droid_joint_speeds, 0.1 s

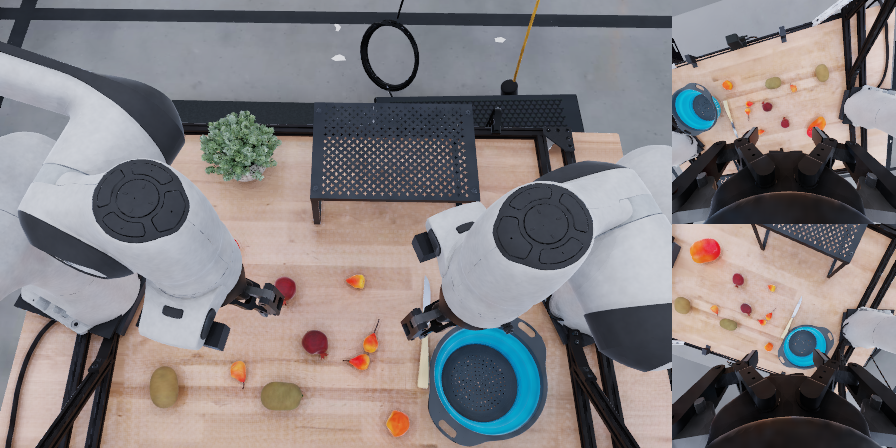R joints 1 -41 1 -152 -1 112 45, -119 -147 325, 1 2 -100, 36 -93 -2, 85. L joints 0 -41 -2 -154 1 115 40, -100 142 326, 3 -4 -100, 24 97 -3, 84. Camera -284 -5 1027, 39 2 -92, 2 -100 -1

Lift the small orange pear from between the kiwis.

[0.04, 0.31, 0.17, 0.22, -0.20, -0.15, -0.04, 0.00, 0.02, 0.15, -0.19, -0.19, -0.09, 0.28, -0.51, 0.10]
